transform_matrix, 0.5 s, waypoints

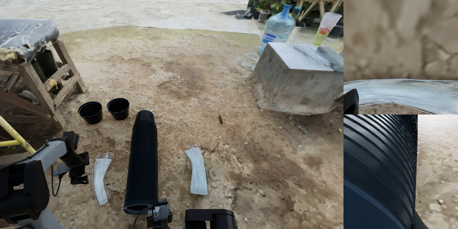R 187 9 57, 95 23 -19, 22 -97 -9, 6. L 312 355 58, 2 -12 -99, 96 28 -1, 97. Camera -73 -35 861, 70 -2 -71, -1 -100 3
right matrix: 0.210 0.217 0.953 0.187 -0.043 -0.972 0.231 0.009 0.977 -0.089 -0.195 0.057; gripper: 0.006
left matrix: -0.285 0.958 0.020 0.312 0.951 0.285 -0.119 0.355 -0.120 -0.015 -0.993 0.058; gripper: 0.097

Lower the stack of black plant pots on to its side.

right matrix: 0.233 0.191 0.954 0.189 0.033 -0.982 0.188 -0.013 0.972 -0.013 -0.235 0.031; gripper: 0.000
left matrix: -0.285 0.958 0.018 0.312 0.951 0.285 -0.119 0.355 -0.120 -0.016 -0.993 0.058; gripper: 0.098
